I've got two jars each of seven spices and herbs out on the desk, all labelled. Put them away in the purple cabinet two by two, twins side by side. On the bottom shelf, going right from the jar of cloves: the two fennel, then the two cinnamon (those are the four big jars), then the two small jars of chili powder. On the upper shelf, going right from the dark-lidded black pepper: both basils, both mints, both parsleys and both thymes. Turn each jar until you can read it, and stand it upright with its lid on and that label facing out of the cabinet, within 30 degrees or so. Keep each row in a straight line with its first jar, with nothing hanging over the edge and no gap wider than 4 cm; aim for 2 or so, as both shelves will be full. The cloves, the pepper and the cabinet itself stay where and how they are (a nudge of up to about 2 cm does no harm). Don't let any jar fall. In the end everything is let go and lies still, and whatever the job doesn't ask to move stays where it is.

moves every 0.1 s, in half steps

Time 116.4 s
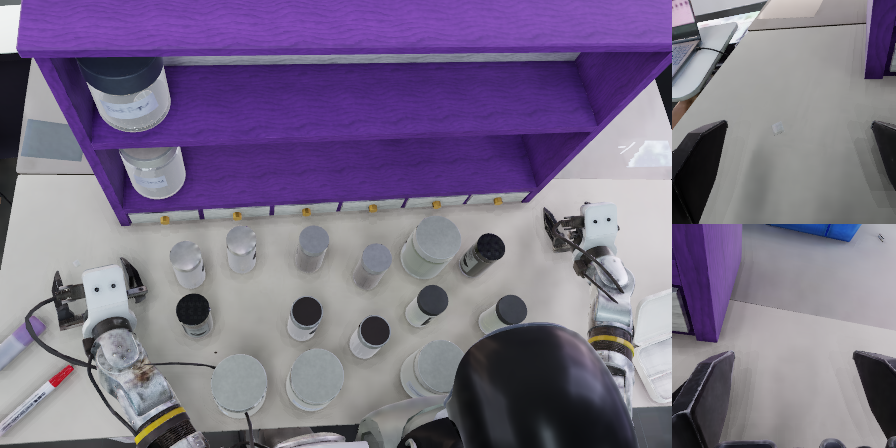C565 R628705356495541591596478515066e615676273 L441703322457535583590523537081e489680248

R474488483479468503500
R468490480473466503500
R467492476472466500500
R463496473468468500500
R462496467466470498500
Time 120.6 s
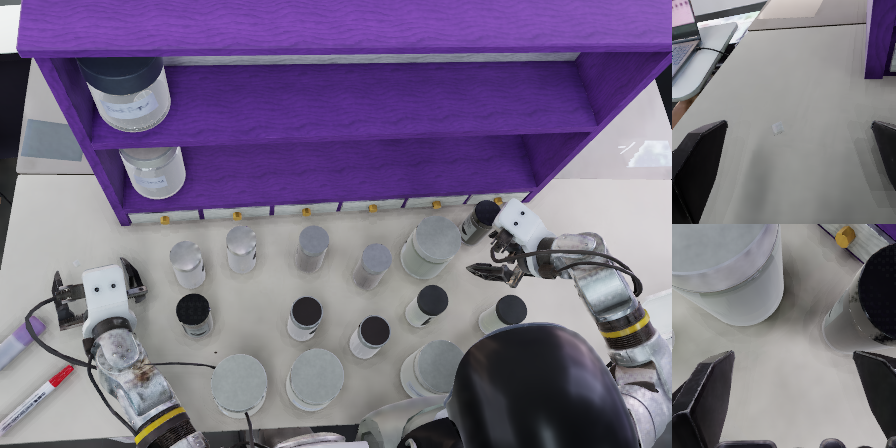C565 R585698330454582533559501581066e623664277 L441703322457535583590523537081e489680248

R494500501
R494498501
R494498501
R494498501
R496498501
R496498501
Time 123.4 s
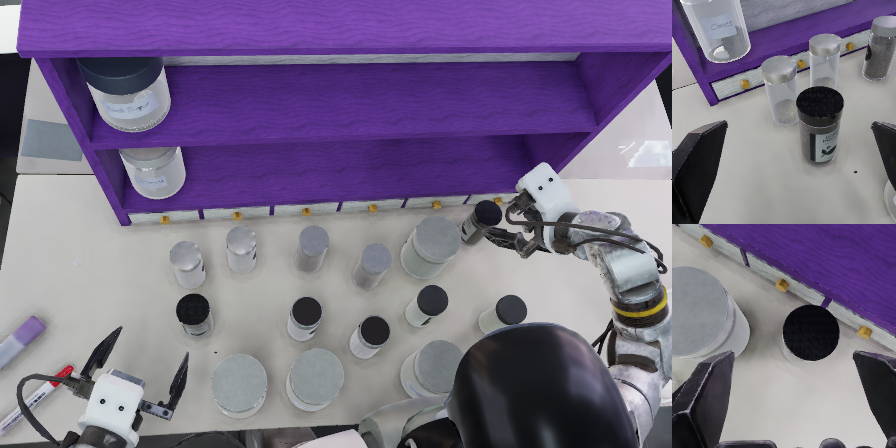C565 R587681337465581548578497562066e620658286 L472679289531526591593509465081e492666217

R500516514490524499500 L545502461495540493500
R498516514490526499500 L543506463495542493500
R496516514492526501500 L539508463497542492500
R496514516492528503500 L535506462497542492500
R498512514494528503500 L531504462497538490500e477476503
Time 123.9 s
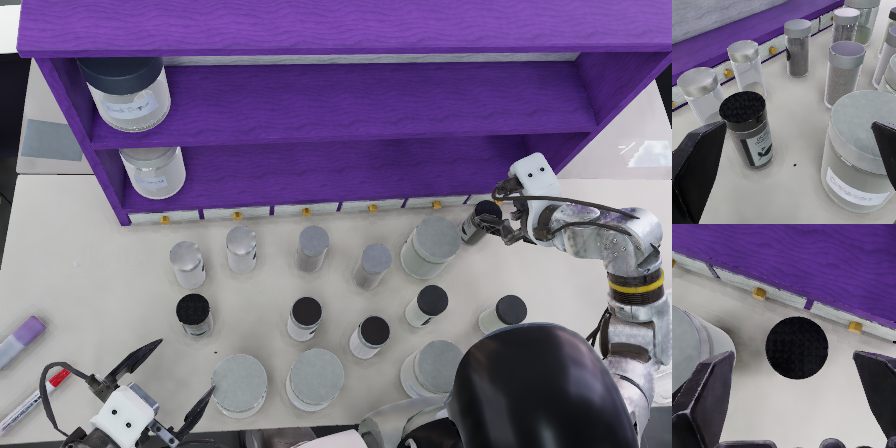C565 R587684342477583551589497545066e618657290 L482680282561526575576505436081e489665218

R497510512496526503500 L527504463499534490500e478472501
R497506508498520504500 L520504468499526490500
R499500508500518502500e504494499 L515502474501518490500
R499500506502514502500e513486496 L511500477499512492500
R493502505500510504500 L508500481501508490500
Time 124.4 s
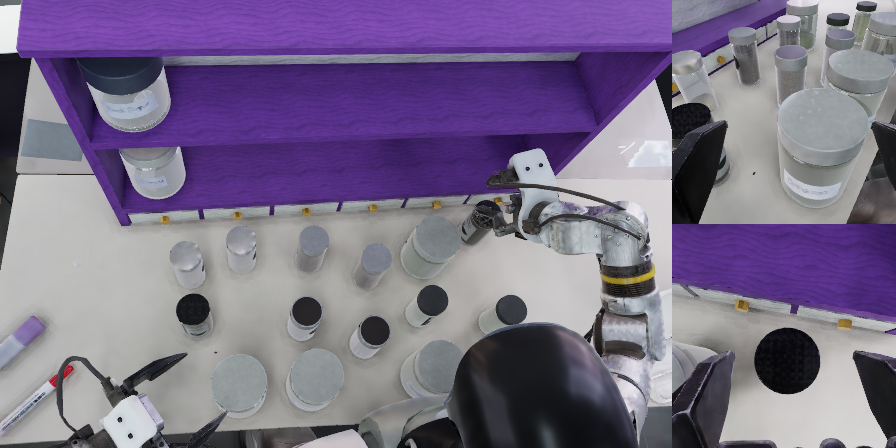C565 R587685344485583554595497531066e616658291 L488680276577522561562501421081e484659219

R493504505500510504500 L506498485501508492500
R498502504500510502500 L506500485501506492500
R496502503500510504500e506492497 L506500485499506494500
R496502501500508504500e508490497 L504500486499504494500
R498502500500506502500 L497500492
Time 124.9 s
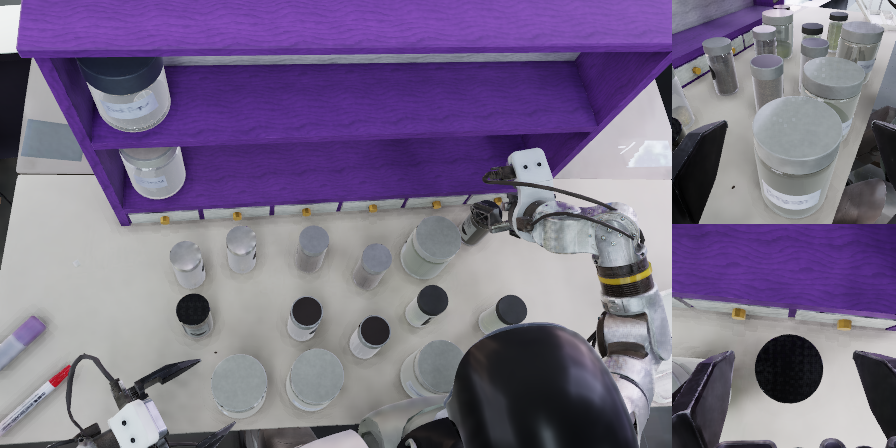C565 R587685345488582556597498524066e617657290 L491680274583518553554499416081e480652221

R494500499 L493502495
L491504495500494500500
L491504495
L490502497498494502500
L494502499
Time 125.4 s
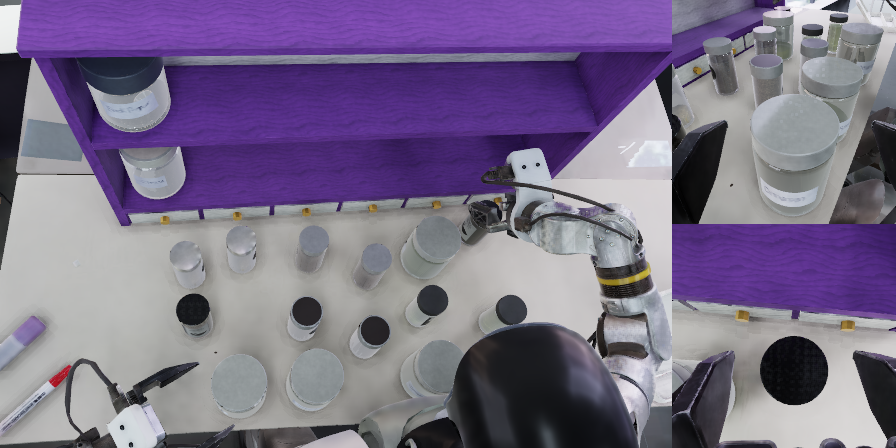C565 R586685345488582556597498524066e617657290 L490680273582517554555499417081e479651221

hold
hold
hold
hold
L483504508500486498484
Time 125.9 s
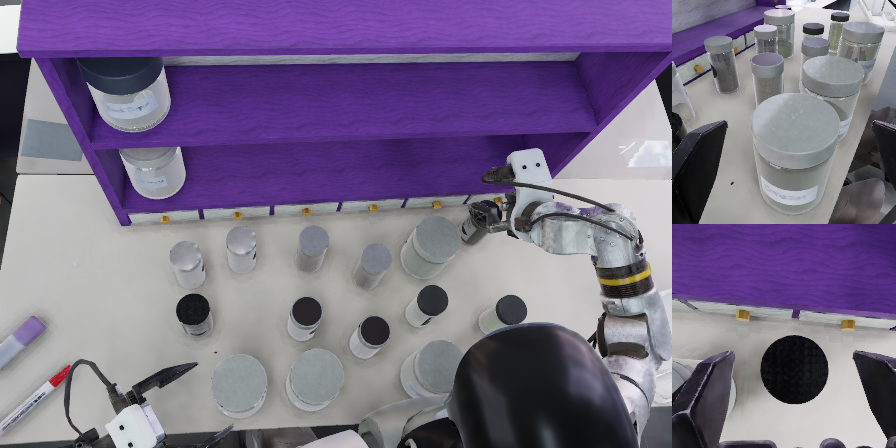C565 R586685345487582556597499524066e617657290 L490680273581518555556499417078e479651221

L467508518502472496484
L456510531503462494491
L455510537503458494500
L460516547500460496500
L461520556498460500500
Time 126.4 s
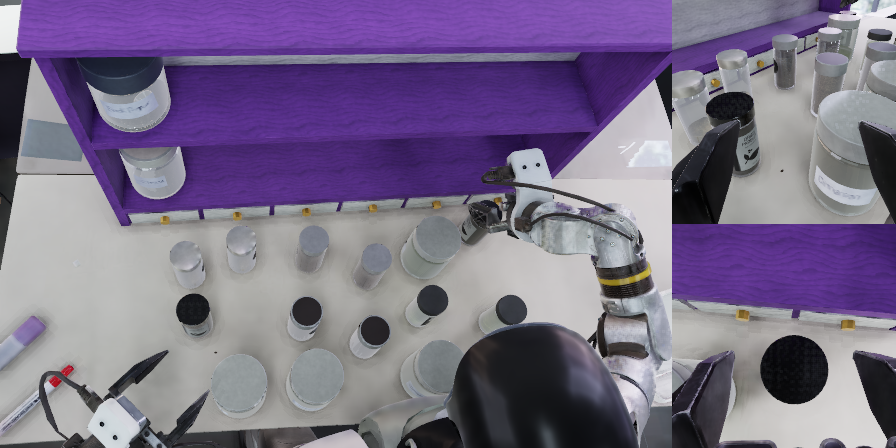C565 R586685345487582556597499524066e617657290 L480682282563514577577500437066e480654221

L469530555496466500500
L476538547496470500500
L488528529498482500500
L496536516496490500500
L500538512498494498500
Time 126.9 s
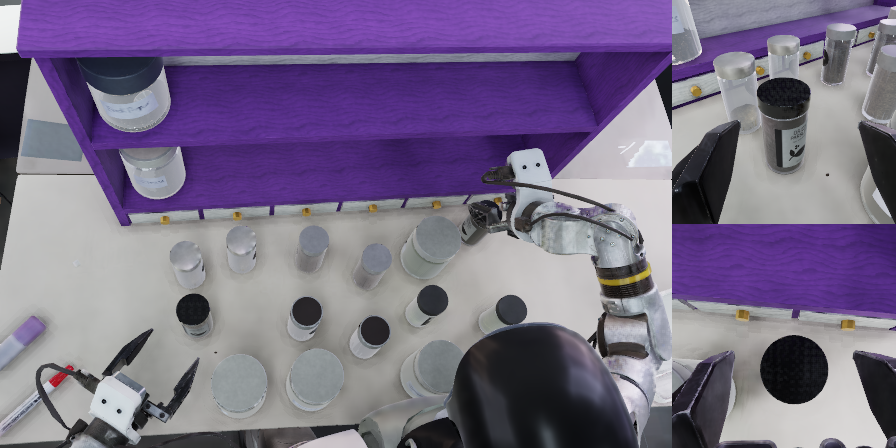C565 R586685345487582556597499524066e617657290 L476687290549514586587500451066e480658224

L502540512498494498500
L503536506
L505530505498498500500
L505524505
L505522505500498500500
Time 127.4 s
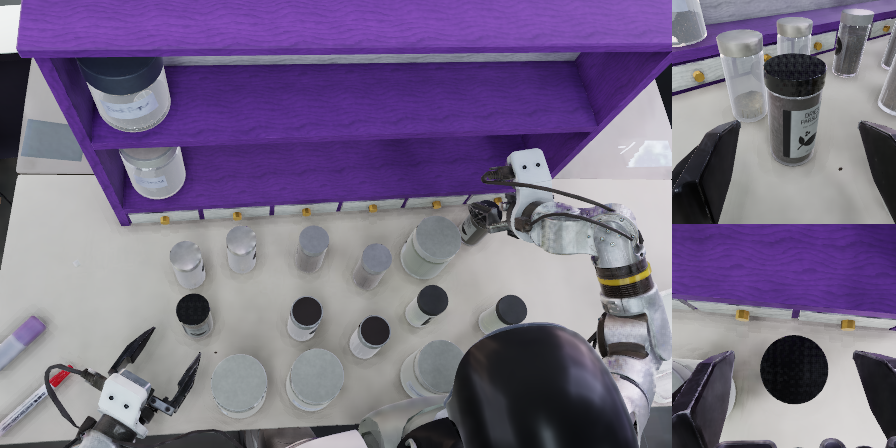C565 R586685345487582556597499524066e617657290 L476693292545514588589499455066e482664226

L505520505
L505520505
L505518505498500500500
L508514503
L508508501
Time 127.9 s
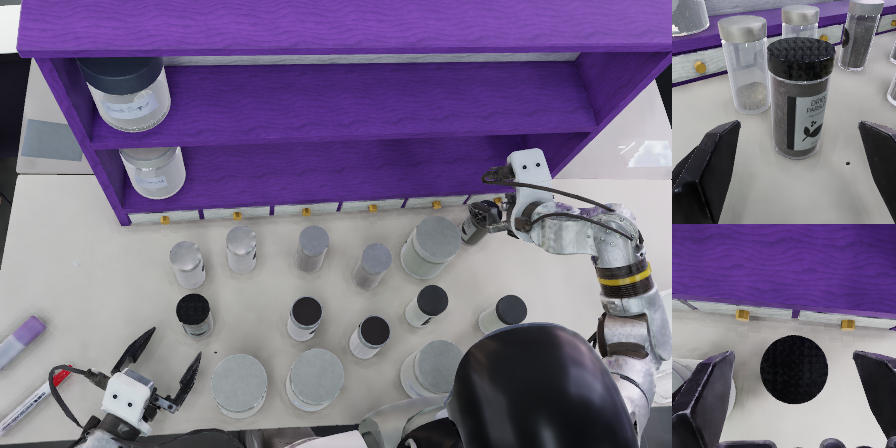C565 R586685345487582556597499524066e617657290 L475696293543514589590499456066e482666227

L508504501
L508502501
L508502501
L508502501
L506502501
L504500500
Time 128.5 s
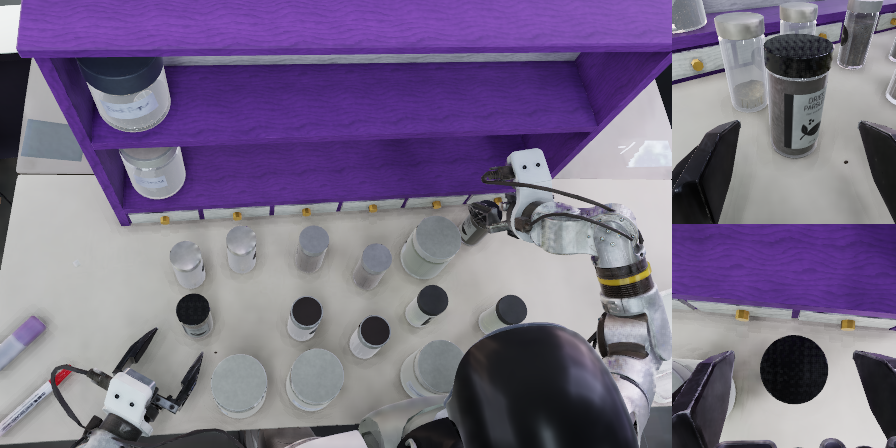C565 R586685345487582556597499524066e617658290 L476697293544515589590498456066e482666228

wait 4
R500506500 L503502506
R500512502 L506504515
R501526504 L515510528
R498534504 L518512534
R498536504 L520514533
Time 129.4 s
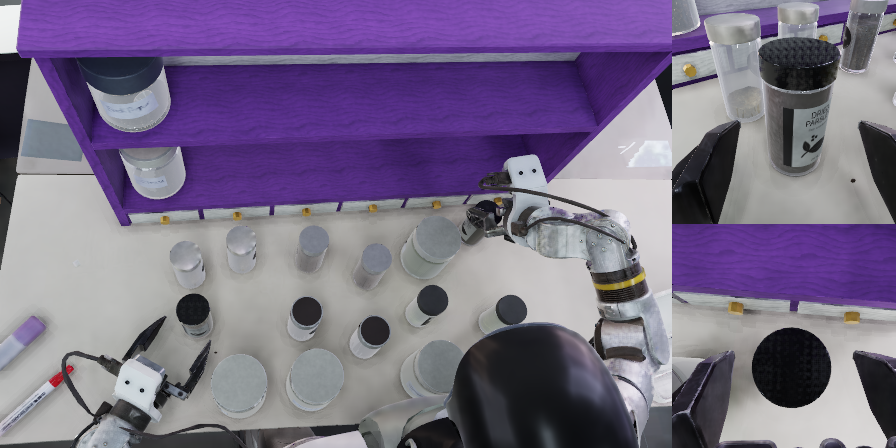C565 R587690345488583555597499523066e617660289 L478698298544514589590499455066e482668230

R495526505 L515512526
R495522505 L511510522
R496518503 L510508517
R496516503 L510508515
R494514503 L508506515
